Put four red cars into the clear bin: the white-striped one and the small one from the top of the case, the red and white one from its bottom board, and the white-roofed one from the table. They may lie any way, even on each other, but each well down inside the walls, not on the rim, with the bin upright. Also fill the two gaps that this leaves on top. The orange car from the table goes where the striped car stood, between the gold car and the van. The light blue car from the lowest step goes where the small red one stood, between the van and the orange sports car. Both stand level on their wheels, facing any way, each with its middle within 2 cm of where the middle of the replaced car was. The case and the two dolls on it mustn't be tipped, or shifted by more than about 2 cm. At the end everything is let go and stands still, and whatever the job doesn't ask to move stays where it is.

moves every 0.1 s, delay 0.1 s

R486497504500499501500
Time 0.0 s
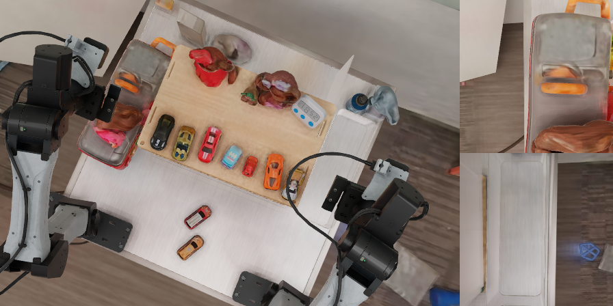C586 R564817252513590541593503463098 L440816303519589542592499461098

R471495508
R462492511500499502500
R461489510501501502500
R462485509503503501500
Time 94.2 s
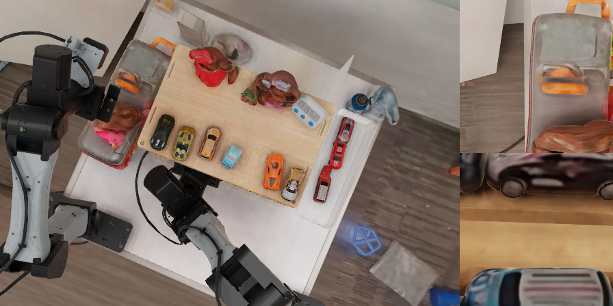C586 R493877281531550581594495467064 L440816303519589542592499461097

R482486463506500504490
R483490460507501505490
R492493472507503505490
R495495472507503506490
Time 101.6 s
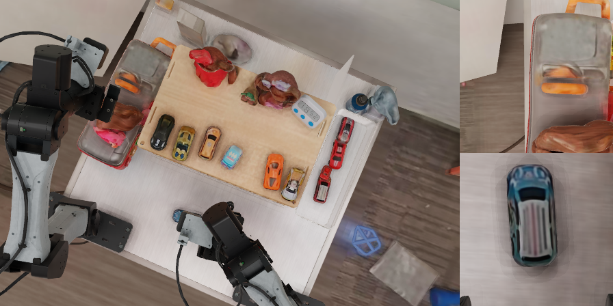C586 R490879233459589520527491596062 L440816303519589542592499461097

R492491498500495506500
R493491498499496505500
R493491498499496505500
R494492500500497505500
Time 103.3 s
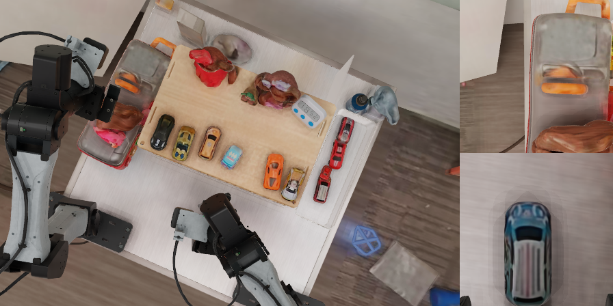C586 R484880237452586519523491597062 L440816303519589542592499461097

R497523494496502497500
R500524492495502496500
R502525491495502496500
R504522491495502496500
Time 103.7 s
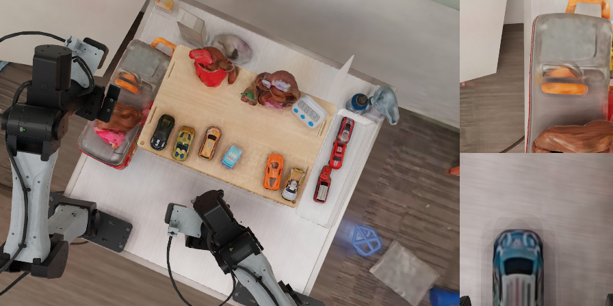C586 R481882238450584520523491597062 L440816303519589542592499461097

R504522490496502496500
R503522491496501496500
R503522490496501495500
R505521490496502495500
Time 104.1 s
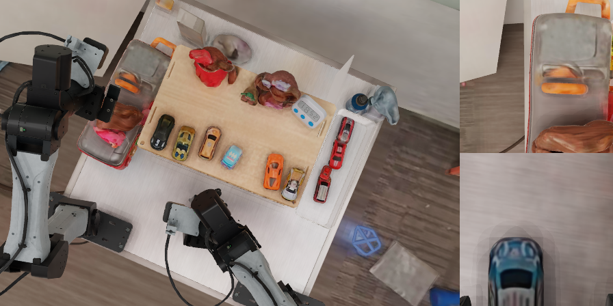C586 R480884239450584520523491597062 L440816303519589542592499461097

R505518490496502496500
R506517490496502496500
R507516490496502496500
R507516489496502496500
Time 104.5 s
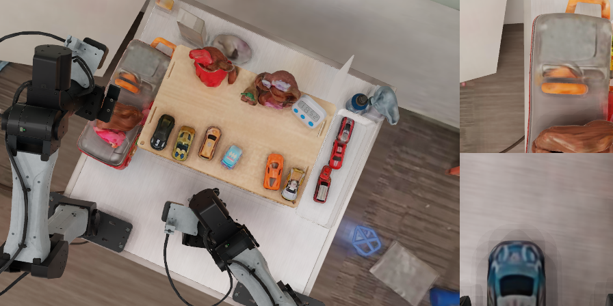C586 R479885239450585519523491597062 L440816303519589542592499461097

R507516489496501496500
R507515490496501496500
R505512492497501496500
R503506496
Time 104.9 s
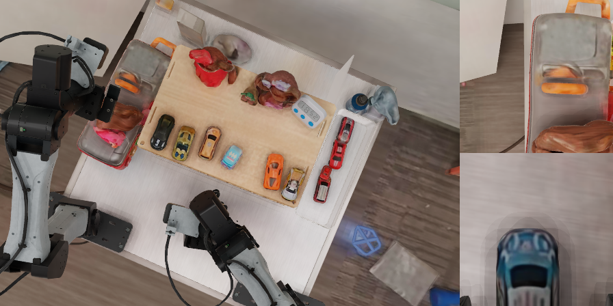C586 R480888237452586517523493597062 L440816303519589542592499461097

R502503498
R501502500
R501501499
hold
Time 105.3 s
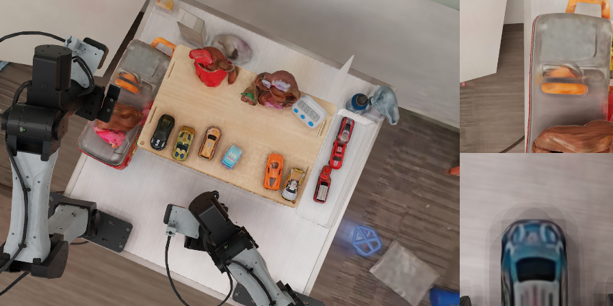C586 R481889237454587517524494597062 L440816303519589542592499461097

hold
hold
hold
R499499500500500501460
R499499500500500501460
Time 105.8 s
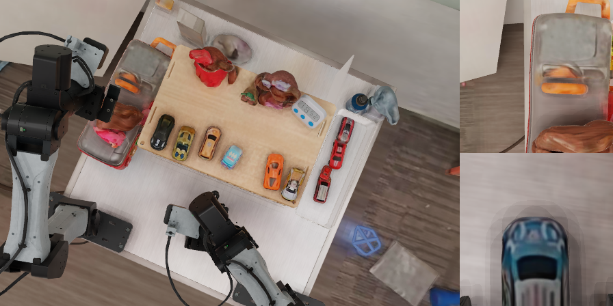C586 R481889236454587517524494597051 L440816303519589542592499461097

R499499500500500501460
R499499500500500501472
R499499500500500501472
R499499500500500501472
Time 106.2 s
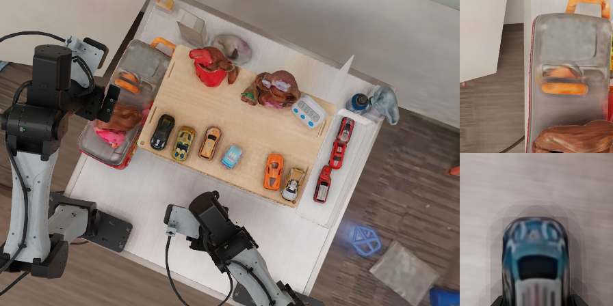C586 R481889236454587517524494597029 L440816303519589542592499461097

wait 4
R501481500500506500490
R503463501501512500490
R502449507503519501490
R497442519507524503490
R500443520507527503490
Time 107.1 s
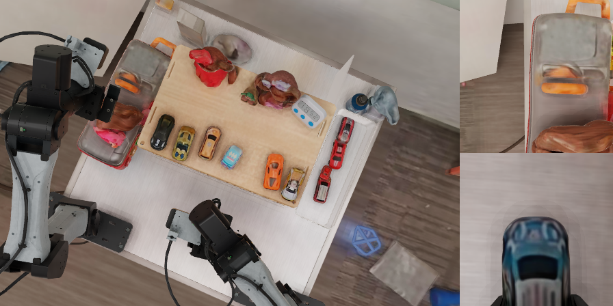C586 R483881233456588519534496594029 L440816303519589542592499461097

R503445519506529502490
R506444520506530502490
R507442521507530503490
R510442521507530503490
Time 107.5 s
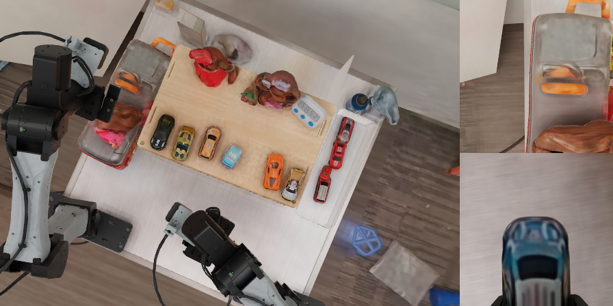C586 R483866235462587531556495583029 L440816303519589542592499461097

R511441521507530503490
R513441521508530504490
R514441521508530504490
R517442522508530504490
